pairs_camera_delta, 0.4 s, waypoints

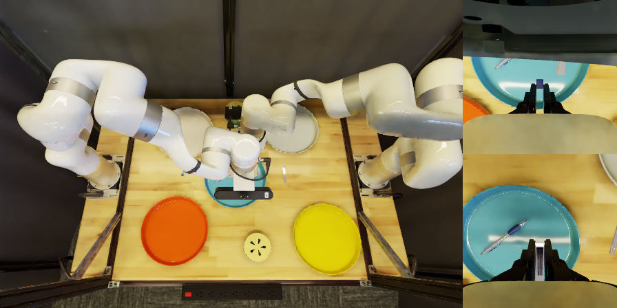R 62 0 961, -2 45 89, 100 0 2, 10. L 36 83 930, -1 35 94, 100 0 1, 9. Camera 1015, 0 -37 -93

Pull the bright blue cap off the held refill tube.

R: position x=+101 y=+39 z=+47 rotation rx=-0.1 ry=+0.3 rz=-0.2 grip=-6 | L: position x=-123 y=-1 z=+42 rotation rx=+0.1 ry=-0.3 rz=+0.1 grip=-6
